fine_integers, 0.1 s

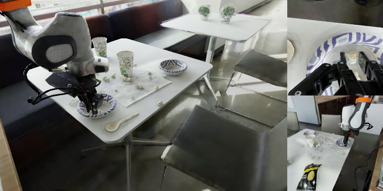R 403 22 21, 1 0 -100, -25 97 0, 28. Camera 218 -531 473, 51 64 -58, 78 -63 -2
40332,2160,2125,-3956,31118,-35,2811

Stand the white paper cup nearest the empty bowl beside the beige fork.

40355,2121,2477,-3977,31129,-16,2677
